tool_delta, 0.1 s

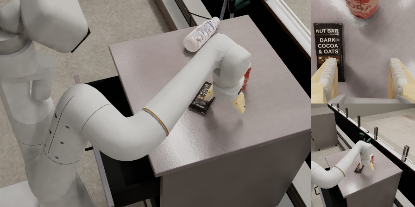R 226 980 781, 12 97 22, 87 1 -50, 96. Camera 1018, 0 78 62, 100 0 0

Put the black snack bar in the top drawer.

R501485500500500500499
